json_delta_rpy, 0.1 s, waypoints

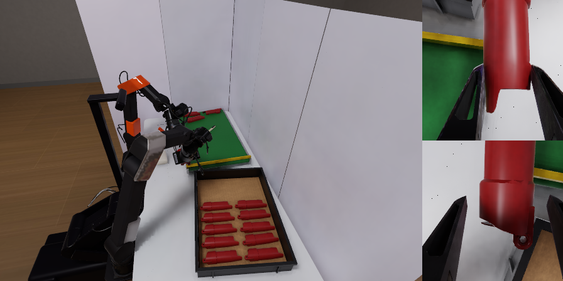R 266 -34 123, -9 57 -82, 98 17 1, 57. L 254 48 120, 12 -73 -68, -99 -16 -1, 35. Camera 220 -787 781, 17 79 -59, 98 -22 0

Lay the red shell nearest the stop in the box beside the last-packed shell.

{"right": {"position": {"x": -1.2, "y": 2.5, "z": -4.2}, "rotation": {"roll": -0.4, "pitch": 0.1, "yaw": -0.1}, "grip": 0.00}, "left": {"position": {"x": -0.1, "y": -0.1, "z": 0.1}, "rotation": {"roll": -0.1, "pitch": 0.1, "yaw": 0.2}, "grip": 0.00}}
